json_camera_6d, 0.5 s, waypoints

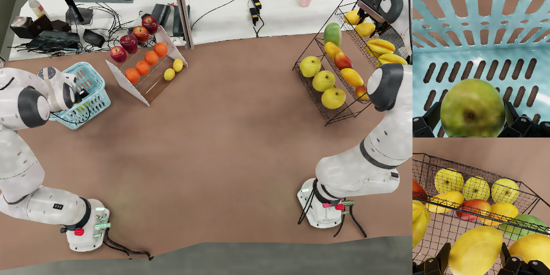R 689 -467 1024, 8 31 95, -55 -78 30, 69. L -690 -176 1303, -12 25 96, 77 -59 24, 89. Camera 1158, -2 -40 -92
{"right": {"position": [0.689, -0.467, 1.024], "rotation": [-0.829, 0.548, -0.114, -0.554, -0.776, 0.302], "gripper": 0.069}, "left": {"position": [-0.690, -0.176, 1.303], "rotation": [-0.632, -0.766, 0.119, 0.766, -0.594, 0.244], "gripper": 0.089}}

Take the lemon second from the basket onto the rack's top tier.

{"right": {"position": [0.688, -0.460, 1.023], "rotation": [-0.828, 0.548, -0.121, -0.556, -0.773, 0.306], "gripper": 0.029}, "left": {"position": [-0.689, -0.176, 1.304], "rotation": [-0.633, -0.765, 0.120, 0.765, -0.595, 0.245], "gripper": 0.089}}
